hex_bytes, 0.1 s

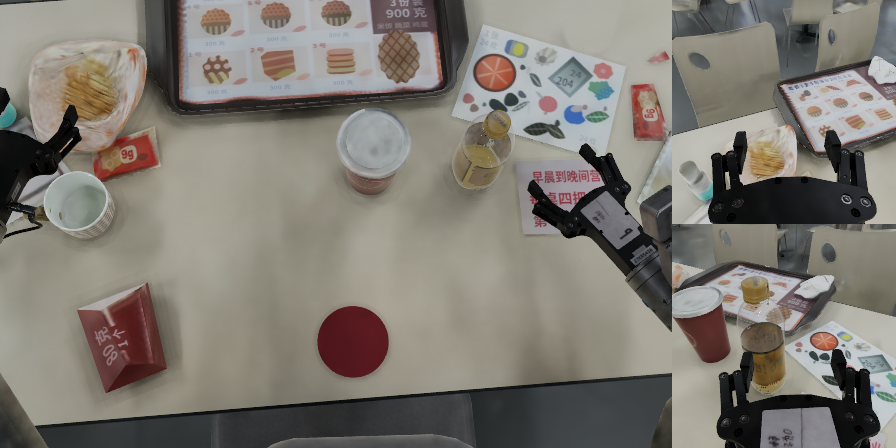R 266 928 297, -57 15 81, 82 0 57, 70. L -322 833 337, 23 26 94, 97 2 -24, 70. Camera 1078, 0 97 25, 100 0 0

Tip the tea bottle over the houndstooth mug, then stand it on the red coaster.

7C77C081482D81B7EE000800800800800800800000
